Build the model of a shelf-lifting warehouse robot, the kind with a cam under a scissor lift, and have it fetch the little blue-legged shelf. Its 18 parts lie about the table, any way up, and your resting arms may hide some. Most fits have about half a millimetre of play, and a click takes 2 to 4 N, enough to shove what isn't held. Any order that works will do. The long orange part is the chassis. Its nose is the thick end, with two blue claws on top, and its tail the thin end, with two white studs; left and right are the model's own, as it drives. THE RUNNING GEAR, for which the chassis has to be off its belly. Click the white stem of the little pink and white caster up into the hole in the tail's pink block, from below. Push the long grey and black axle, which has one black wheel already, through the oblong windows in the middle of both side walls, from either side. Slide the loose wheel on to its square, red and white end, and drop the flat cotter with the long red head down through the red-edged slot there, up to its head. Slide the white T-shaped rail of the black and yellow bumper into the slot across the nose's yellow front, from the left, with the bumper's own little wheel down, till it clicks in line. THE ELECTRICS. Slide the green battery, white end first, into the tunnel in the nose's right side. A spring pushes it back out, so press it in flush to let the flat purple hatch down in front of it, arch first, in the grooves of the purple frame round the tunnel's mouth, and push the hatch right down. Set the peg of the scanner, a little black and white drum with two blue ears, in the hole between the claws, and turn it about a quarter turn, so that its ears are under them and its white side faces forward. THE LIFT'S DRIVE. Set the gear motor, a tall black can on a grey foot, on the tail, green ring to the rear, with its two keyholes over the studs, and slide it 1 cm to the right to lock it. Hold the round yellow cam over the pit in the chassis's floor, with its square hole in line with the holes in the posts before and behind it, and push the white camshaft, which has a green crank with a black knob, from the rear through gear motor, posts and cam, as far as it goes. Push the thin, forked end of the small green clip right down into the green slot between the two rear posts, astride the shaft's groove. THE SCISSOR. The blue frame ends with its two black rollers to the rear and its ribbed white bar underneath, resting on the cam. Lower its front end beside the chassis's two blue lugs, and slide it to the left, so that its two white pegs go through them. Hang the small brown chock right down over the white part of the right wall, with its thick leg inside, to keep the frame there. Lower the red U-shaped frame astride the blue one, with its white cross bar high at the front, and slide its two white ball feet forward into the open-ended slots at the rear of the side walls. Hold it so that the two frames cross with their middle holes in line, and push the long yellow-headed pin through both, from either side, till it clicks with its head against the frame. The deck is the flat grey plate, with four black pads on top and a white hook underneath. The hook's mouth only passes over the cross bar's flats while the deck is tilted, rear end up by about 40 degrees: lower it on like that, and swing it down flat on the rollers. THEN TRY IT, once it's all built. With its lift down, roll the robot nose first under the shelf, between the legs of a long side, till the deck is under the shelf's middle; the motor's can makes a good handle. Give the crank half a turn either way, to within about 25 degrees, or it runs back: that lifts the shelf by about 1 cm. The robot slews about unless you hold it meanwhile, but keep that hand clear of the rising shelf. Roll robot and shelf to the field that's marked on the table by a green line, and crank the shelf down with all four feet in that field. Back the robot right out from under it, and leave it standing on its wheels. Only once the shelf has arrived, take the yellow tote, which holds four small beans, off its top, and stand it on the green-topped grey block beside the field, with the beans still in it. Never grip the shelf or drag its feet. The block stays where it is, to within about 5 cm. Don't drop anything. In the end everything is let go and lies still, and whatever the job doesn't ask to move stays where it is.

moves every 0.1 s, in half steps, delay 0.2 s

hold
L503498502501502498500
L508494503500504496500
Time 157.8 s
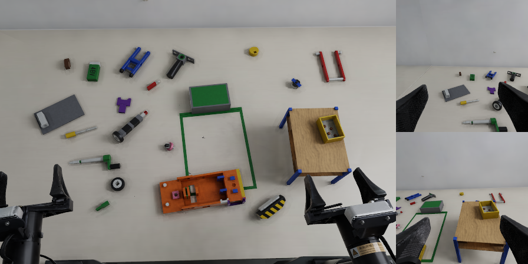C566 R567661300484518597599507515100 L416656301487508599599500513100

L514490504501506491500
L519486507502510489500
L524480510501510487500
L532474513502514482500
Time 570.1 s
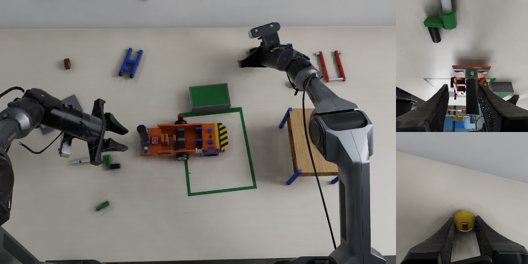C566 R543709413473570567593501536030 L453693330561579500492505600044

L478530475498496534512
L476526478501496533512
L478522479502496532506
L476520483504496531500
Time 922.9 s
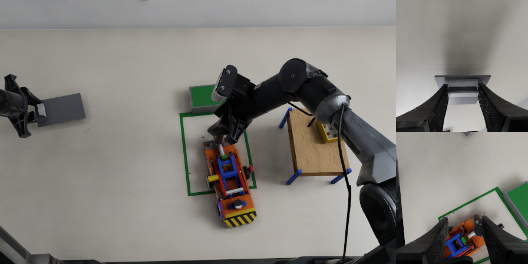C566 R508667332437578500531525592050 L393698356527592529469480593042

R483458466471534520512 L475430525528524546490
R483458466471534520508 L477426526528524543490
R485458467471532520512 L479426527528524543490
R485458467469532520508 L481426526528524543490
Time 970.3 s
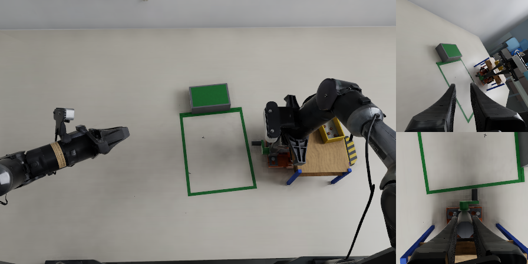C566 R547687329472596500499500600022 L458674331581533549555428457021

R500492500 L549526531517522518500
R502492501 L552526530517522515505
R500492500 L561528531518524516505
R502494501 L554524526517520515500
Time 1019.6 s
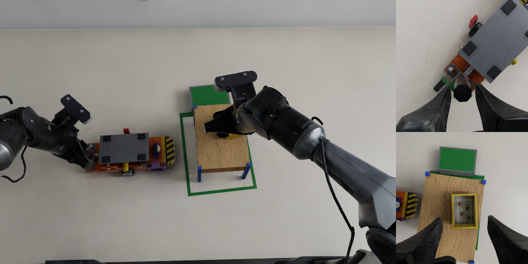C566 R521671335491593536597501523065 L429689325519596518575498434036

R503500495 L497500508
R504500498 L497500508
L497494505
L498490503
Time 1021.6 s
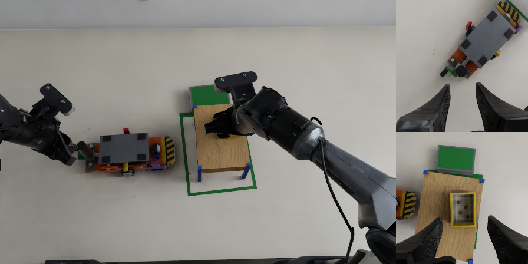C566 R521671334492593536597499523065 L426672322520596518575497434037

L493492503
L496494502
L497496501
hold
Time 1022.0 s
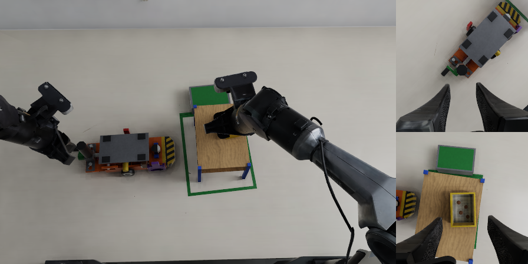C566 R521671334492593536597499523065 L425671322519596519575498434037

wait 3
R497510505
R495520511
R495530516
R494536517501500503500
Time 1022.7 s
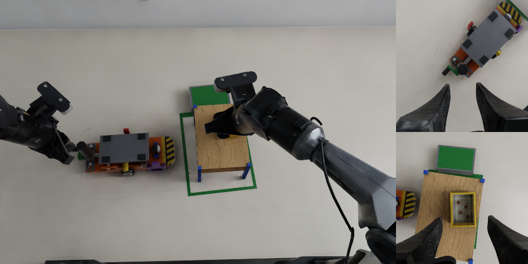C566 R521671334492593536597499523065 L425671322519596519575498434037

R497528512
R501528510
R502528508
R502530508
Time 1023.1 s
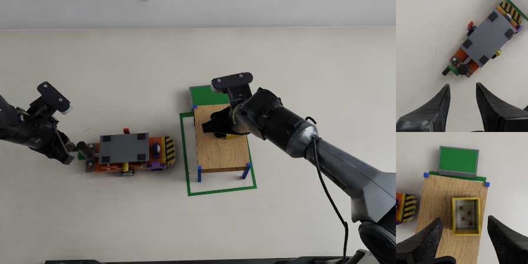C566 R519675336491593536597500524065 L425671322519596519575498434037

R505530508
R505528508
R505526508
R505526508
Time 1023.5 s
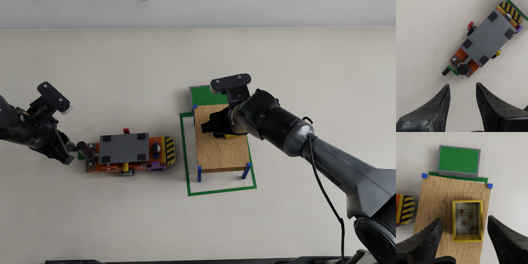C566 R519678337491593536597500524065 L425671322519596519575498434037

R506522506498502499460
R508516503498502499460
R506514501498502499460
R506512501498502499460
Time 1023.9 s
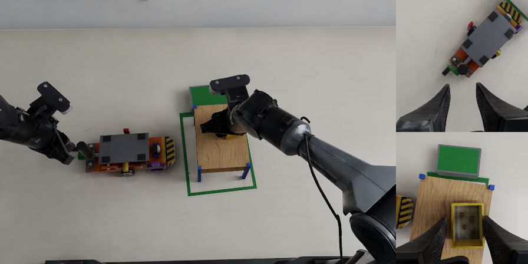C566 R519680338491593536597500524048 L425671322519596519575498434037

R507512500498502499460
R507512500498502499460
R507512500
R506512499
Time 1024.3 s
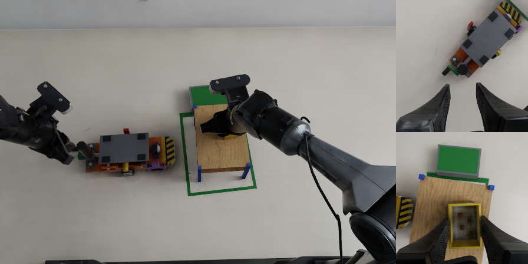C566 R519680338491593536597500524044 L425671322519596519575498434037

R506510499
R506510499
R506510499
R506510499
R506510499
R506510499
R503500499
R500490500500500500490
R499482502
R500472504
R493462519500502500490
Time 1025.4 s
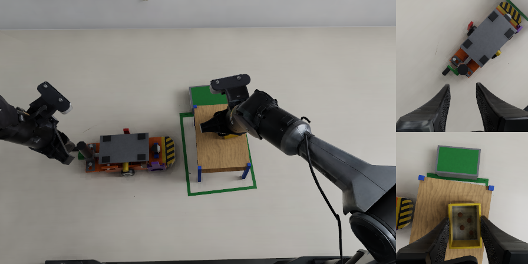C566 R519680339491593537597501523044 L425671322519596519575498434037

R486456534502502501490
R476458554502504501490
R472466568502506501490
R479476548
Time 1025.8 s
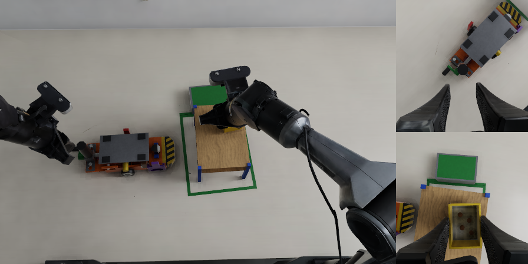C566 R518676343492592537598500522044 L425671322519596519575498434037

R478482550501506503490
R475484560502506501490
R477484552
R476490554502506501490
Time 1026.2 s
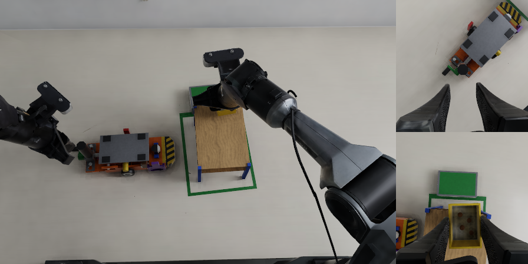C566 R515674353493592538598500518044 L425671322519596519575498434037

R475496560500508500490
R474510564502508501490
R478522559502508501490
R485536543
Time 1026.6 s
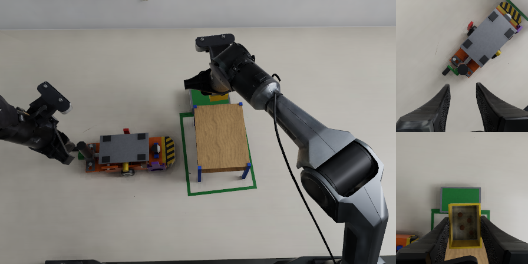C566 R510675363495592539599499515044 L425671322519596519575498434037

R488538530
R491522518
R491516515
R491512511505500503490
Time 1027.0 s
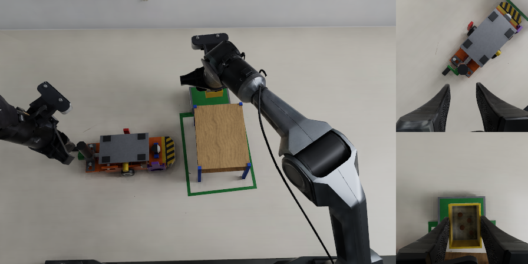C566 R509684369497593537599498512044 L425671322519596519575498434037

R493514507505500503490
R495510504
R493508503
R493504503
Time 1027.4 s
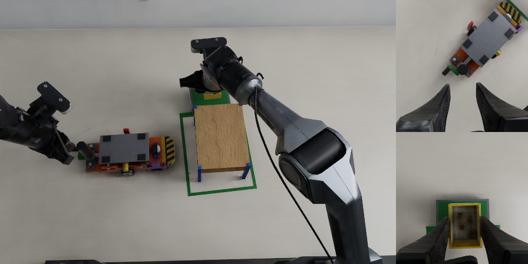C566 R508689370497592538599499511044 L425671322519596519575498434037

R493504503
R494504501
R494500501
R493500503
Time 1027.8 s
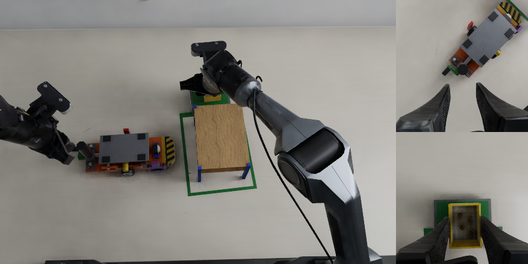C566 R508691370497592538599499511044 L425671322519596519575498434037

R493502503
R493498503
R494494501
R494490501
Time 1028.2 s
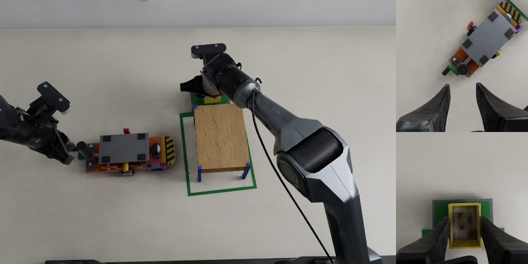C566 R508694370497592539599499511044 L425671322519596519575498434037

R494488501
R494486501
R493486503
R493486503
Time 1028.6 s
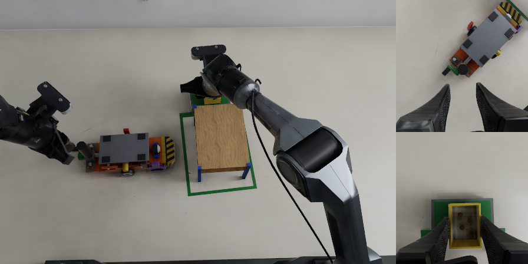C566 R508694370497592538599499511044 L425671322519596519575498434037

R494486501
R496488502
R496488502
R496490502
R497494501
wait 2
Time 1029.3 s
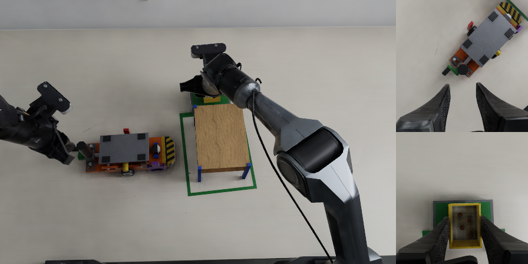C566 R508693371496592539599499511043 L425671322519596519575498434037

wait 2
R498508499
R496514500
R494516499
R494522499
R497528498
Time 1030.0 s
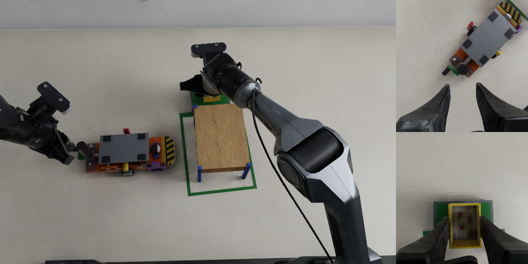C566 R508693371496592540599500511043 L425671322519596519575498434037

R499530497
R500530496
R500530496
R500526496
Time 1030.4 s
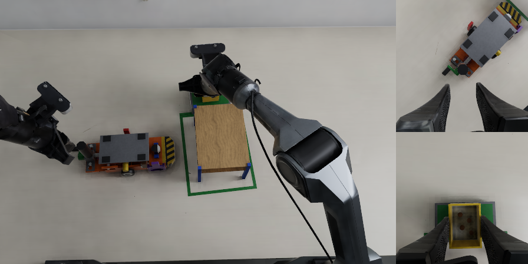C566 R507694371495591541599500511043 L425671322519596519575498434037

R500524496
R501520494
R501520494
R501520494
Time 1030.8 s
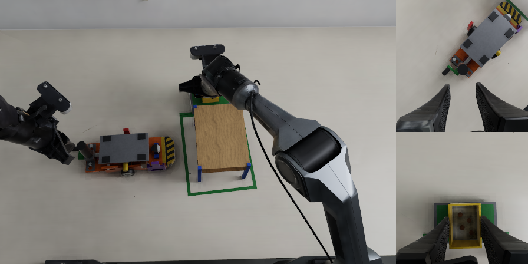C566 R507695372495591541599500511043 L425671322519596519575498434037

R500518496
R500514496
R499510497
R501506498
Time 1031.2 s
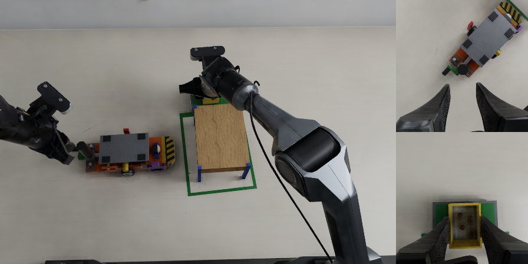C566 R507696371496591540599500511043 L425671322519596519575498434037

hold
hold
R500502500500500500522
R500500500500500500522
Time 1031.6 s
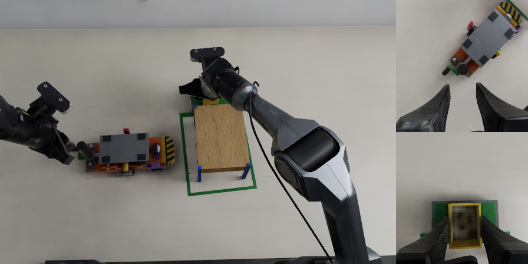C566 R507697371496592540599500511043 L425671322519596519575498434037

R501494498498500499519
R501488498
R501466494
R502444489
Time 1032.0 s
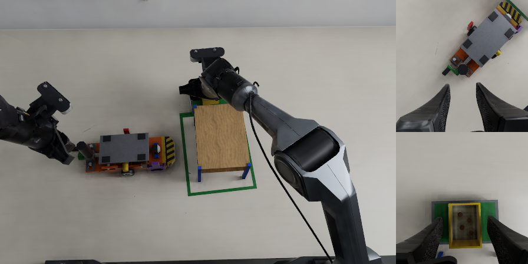C566 R507697371496592540599499511064 L425671322519596519575498434037

R504414479
R502392471
R509384459
R517386447
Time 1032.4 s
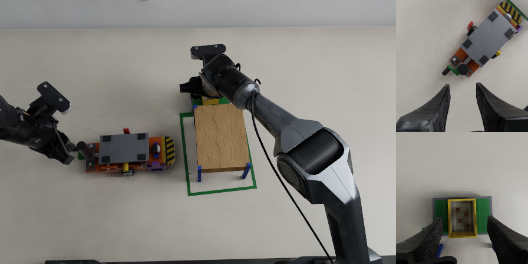C566 R508691369498592539599498510064 L425671322519596519575498434037

R527404441
R533422438
R525454456
R511476474
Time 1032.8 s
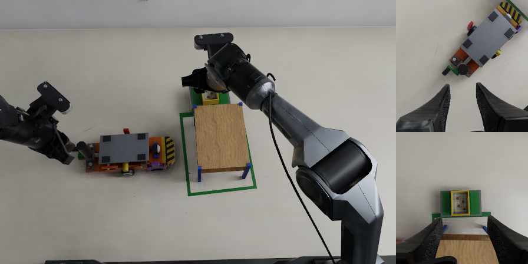C566 R511673362497591541599499510064 L425671322519596519575498434037

R503490488
R501496491
R501494491
R501494491
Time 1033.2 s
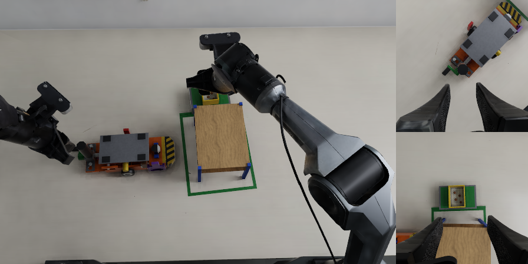C566 R513670359497591541599499510064 L425671322519596519575498434037

R500494493
R500494496
hold
hold
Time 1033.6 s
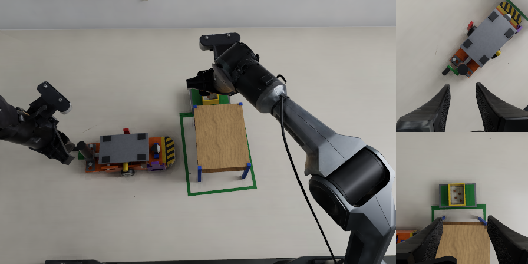C566 R513669358497592539599499511064 L425671322519596519575498434037

hold
hold
hold
hold
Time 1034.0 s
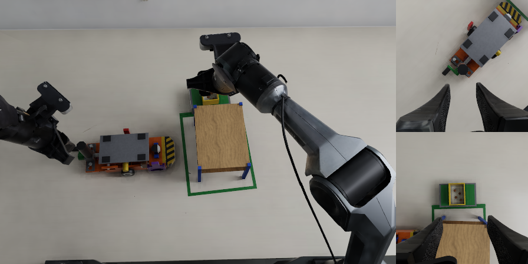C566 R513669358497592539599499511064 L425671322519596519575498434037

hold
hold
hold
hold
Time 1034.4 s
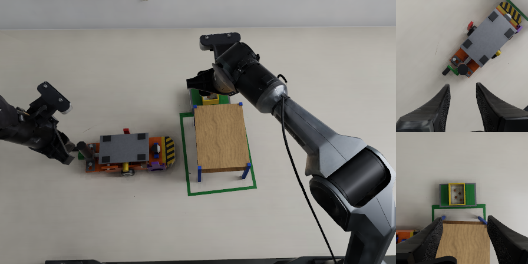C566 R513669358497592539599499511064 L425671322519596519575498434037

hold
hold
hold
hold
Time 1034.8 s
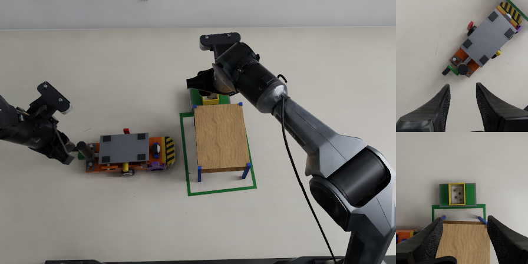C566 R513669358497592539599499511064 L425671322519596519575498434037

done
